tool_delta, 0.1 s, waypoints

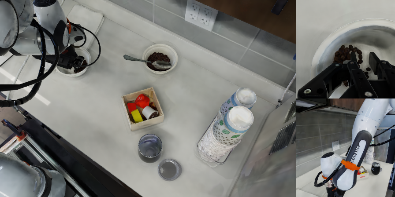R -324 825 575, -3 100 -2, -94 -2 34, 24. Camera 852, 0 89 45, 100 0 0

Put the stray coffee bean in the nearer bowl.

R486501495503497501499
